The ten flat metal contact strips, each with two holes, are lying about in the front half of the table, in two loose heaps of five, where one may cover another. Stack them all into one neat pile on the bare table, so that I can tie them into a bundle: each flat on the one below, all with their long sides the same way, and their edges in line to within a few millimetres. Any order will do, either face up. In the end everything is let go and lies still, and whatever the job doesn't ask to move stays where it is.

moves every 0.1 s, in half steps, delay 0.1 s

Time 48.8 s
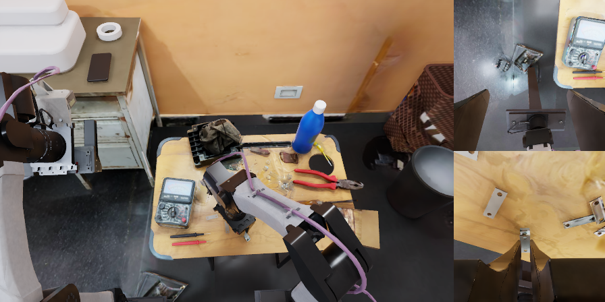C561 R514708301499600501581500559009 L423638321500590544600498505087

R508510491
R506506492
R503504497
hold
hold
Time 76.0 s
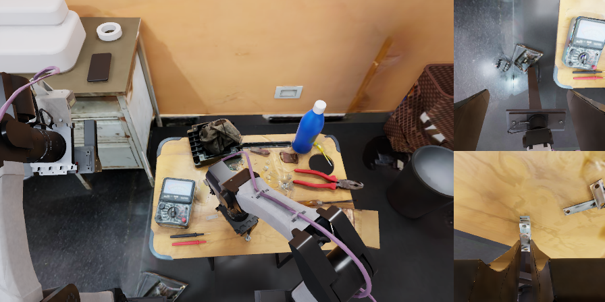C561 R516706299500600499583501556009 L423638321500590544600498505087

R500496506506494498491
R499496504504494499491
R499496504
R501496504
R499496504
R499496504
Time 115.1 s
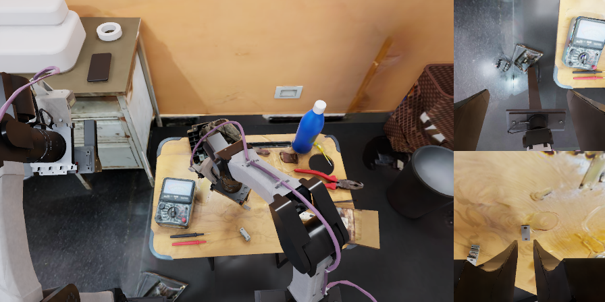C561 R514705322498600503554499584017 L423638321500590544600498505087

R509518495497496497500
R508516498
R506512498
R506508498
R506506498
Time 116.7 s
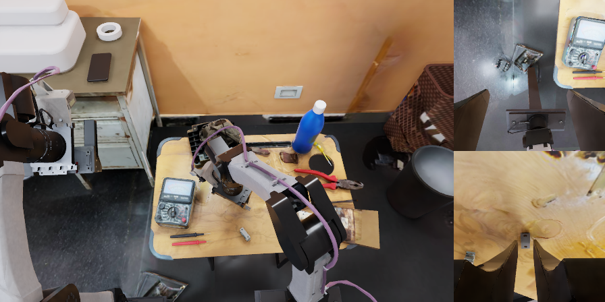C561 R515710321499600501552499585017 L423638321500590544600498505087

R502508499
R502504499
hold
hold
hold
R500502500499500498483
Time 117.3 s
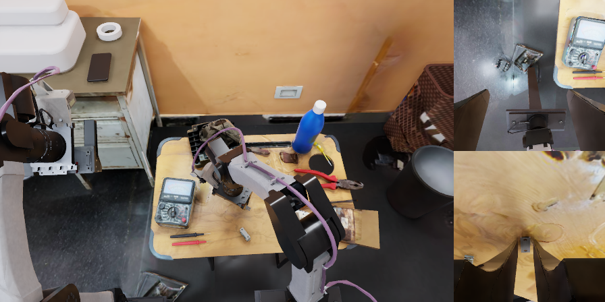C561 R516711321500600501552500585017 L423638321500590544600498505087

R500502500500500500483
R500500500500502500491
R500500500500500500491
R500500500500500500491
R492480513506500505491
R485460526513500507491
R485432517511512509491
R487406506511522509491
R486408477511530509491
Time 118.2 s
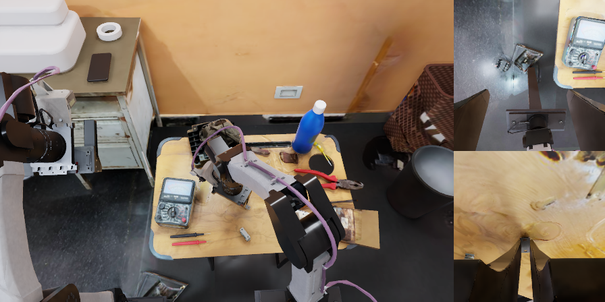C561 R516709321500600500553500585009 L423638321500590544600498505087

R486420456511534509491
R489440447508532506491
R494468427501532504491
R495484426499532503491
R497488436499528503491
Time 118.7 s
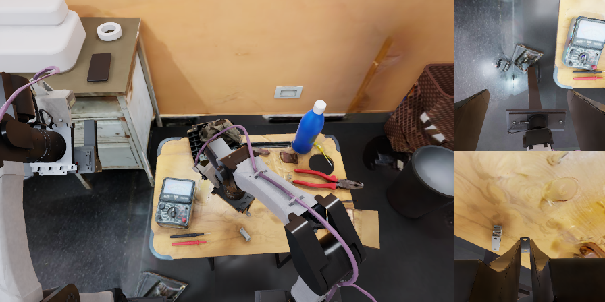C561 R515699312498600503567499574009 L423638321500590544600498505087

R492484448501530504491
R492482454504530505491
R491482459504528505491
R492490473503520503491
R493496483501512502491
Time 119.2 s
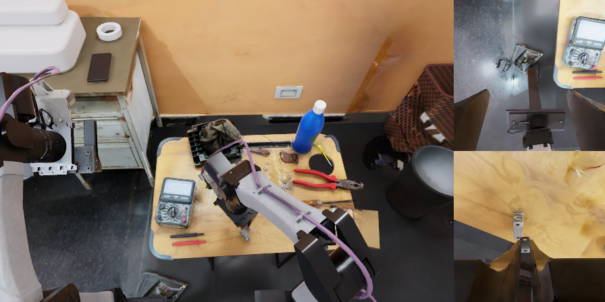C561 R515700302499600501578500562009 L423638321500590544600498505087

R494502489501508502491
R493506492500504500491
R494508494
R492510496
R494510495
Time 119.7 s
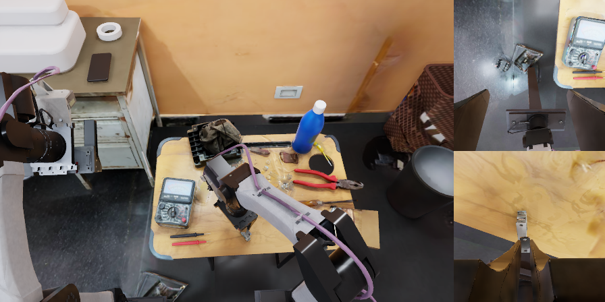C561 R515701301500600501580500560009 L423638321500590544600498505087

R494504494
R494500494
R494498495
R494498495
R494498495
R494498495
R495496497
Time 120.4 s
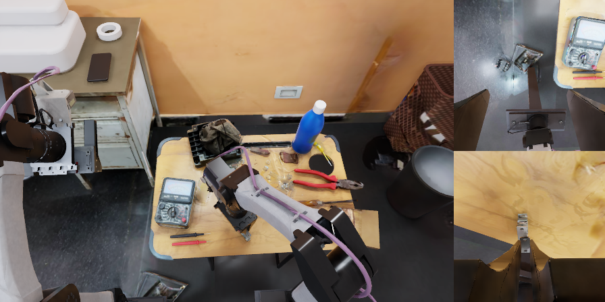C561 R515703301500600500580500559009 L423638321500590544600498505087

R496496499
R498496501
R498496501
R498496501
R499496503
hold
R499496503
R499496503
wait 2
R499502503
R499508503
R499510503
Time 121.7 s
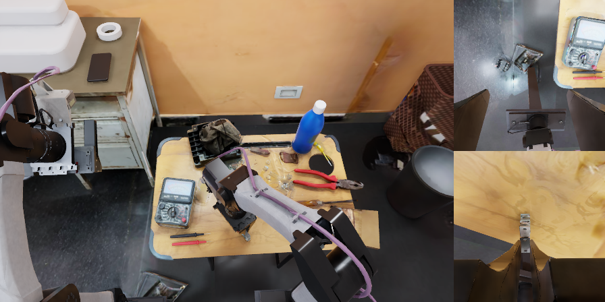C561 R514703300500600501581500559009 L423638321500590544600498505087

R501512497
R505510494
R505510494
R505508494
R505508494
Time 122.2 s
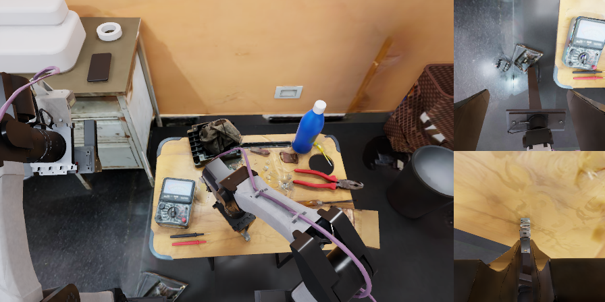C561 R514704301499600502581500559009 L423638321500590544600498505087

R505508494
R503506495
R503506497
R501504497
R501504497
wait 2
R500502500497500499516
R500502500497500499516
R500502500498500501513
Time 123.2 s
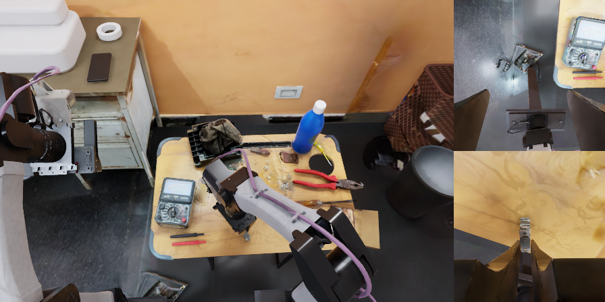C561 R514704300499600501581500559011 L423638321500590544600498505087

hold
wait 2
R492482513506500505500
R484462524511500509500
R484452524511500509500
R486444521511500509500
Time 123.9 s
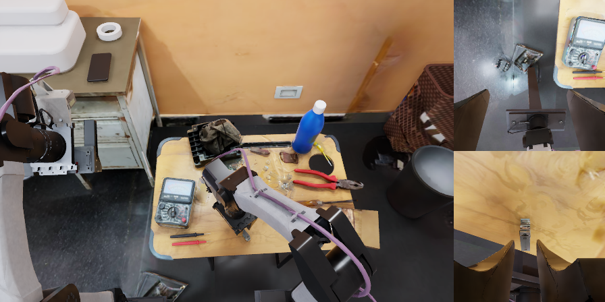C561 R514704301499600502581500559024 L423638321500590544600498505087

R513450515505500503526
R530460516500500500526
R536468516499500498514
R539454530
R542438539506496505500
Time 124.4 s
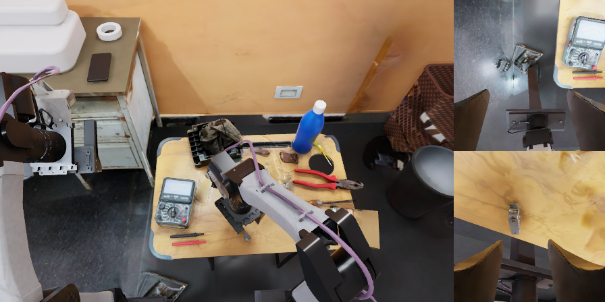C561 R518699302502600498582500558050 L423638321500590544600498505087

R527446538508496506500
R510462526511494507500
R500474515510494505500
R499476509508496504500
R497476509508498504500
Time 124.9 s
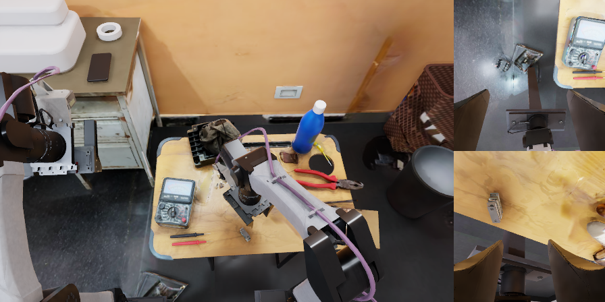C561 R523694305502600498581500558050 L423638321500590544600498505087

R497476509508498504500
R497480509508500504500
R499488504
R501496502
hold
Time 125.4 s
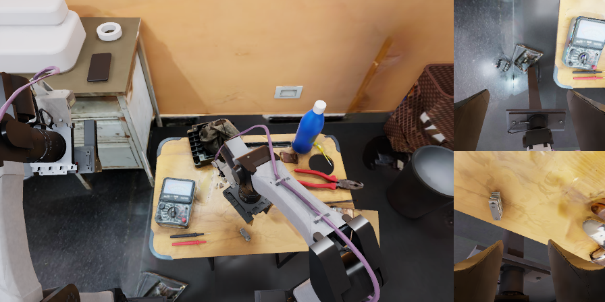C561 R523692306500600501581500559050 L423638321500590544600498505087

hold
hold
hold
hold
hold
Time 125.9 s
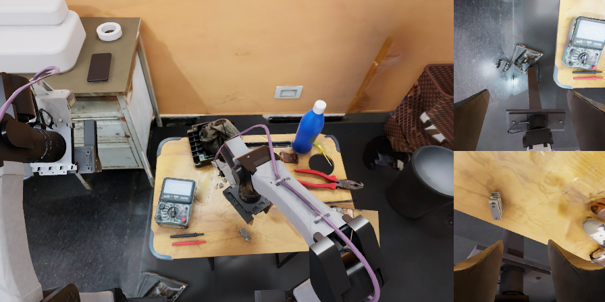C561 R523691306500600501581500559050 L423638321500590544600498505087

hold
hold
hold
hold
hold
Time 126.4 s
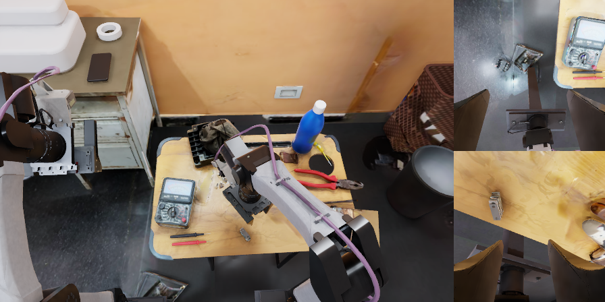C561 R523691307500600501581500559050 L423638321500590544600498505087

hold
hold
hold
hold
hold
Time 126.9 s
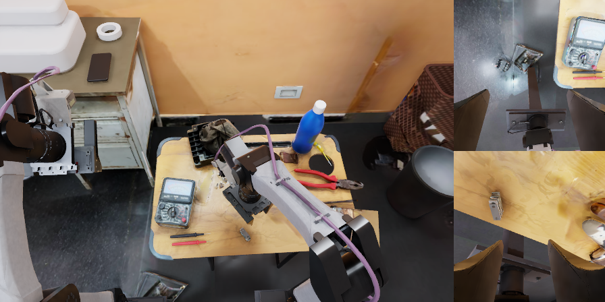C561 R523691307500600501581500559050 L423638321500590544600498505087

done
